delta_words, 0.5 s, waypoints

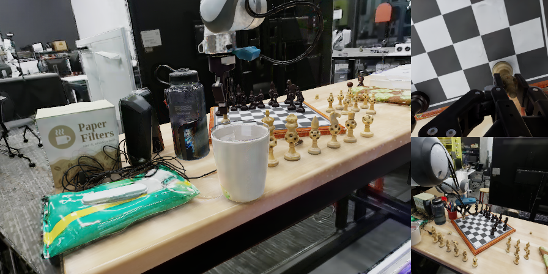R 41 192 801, 0 100 1, -33 0 -94, 20. Camera 266, -3 33 94, 100 9 0

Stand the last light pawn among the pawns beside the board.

R right 207 up 8 away 13 ccw 1 close 20
